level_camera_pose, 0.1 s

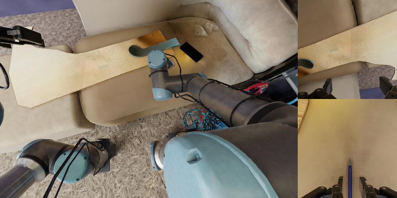R 116 707 335, 20 97 15, 59 0 -81, 33. L -348 329 266, -6 88 46, -99 -2 -10, 88. Camera 743, 6 96 29, 100 -6 0
R529677334520597515559500419033 L413582316494588546401498490088

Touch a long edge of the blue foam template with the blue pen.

R529678333520597515559500419032
